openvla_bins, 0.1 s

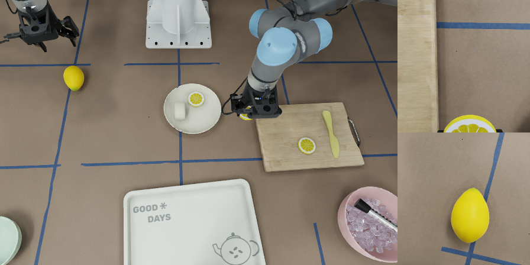R -449 -276 828, -8 35 93, -95 24 -17, 87. L 158 -66 833, -5 41 91, -100 5 -7, 57. Camera 801, 5 -41 -91

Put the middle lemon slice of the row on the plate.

128 128 128 128 128 128 254 110 124 130 128 128 129 125
